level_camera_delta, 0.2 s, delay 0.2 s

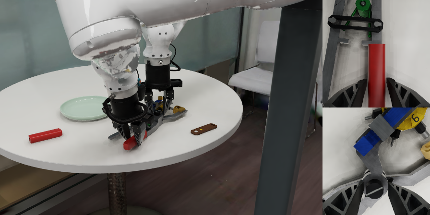R -10 431 967, 0 100 0, 97 0 25, 36. L -74 447 822, 12 97 21, 87 -1 -49, 27. Camera 465, 0 39 92, 100 0 0

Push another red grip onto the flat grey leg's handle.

R500500500500500500464 L498482496500500500499
